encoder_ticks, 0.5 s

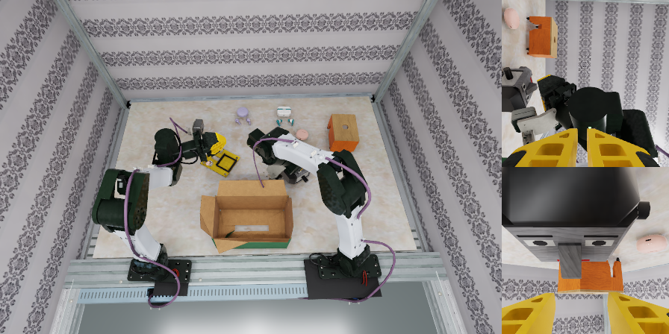R joints 38 117 92 -70 44 -81, 357 -164 111, 37 -58 -72, 84 54 0, 35. L joints -7 99 44 55 63 -91, 370 96 213, 30 -95 -2, 3 -1 100, 6. Camera -151 2 956, 49 0 -87, -2 -100 -1
2484,3383,3090,1247,2545,1126,35,1974,3172,2544,2677,2769,1009,6

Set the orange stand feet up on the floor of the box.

2229,3400,3272,1163,2314,1077,54,1974,3172,2544,2677,2769,1010,7
